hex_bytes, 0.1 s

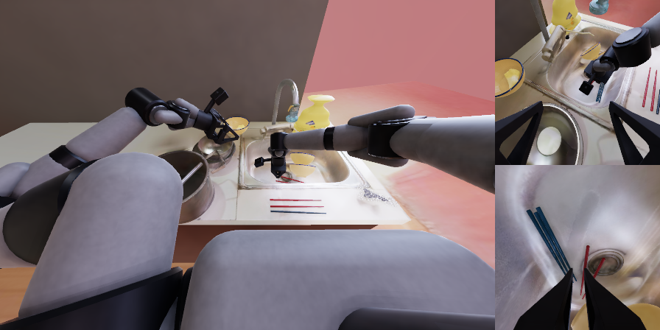R 152 535 445, 13 99 -3, 14 1 99, 15. L -62 275 438, 72 57 38, 47 0 -88, 89. Base. Camera 459, 0 72 69, 100 0 0

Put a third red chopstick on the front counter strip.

8108258177F37EC7F7D45800800800800800800029800800800
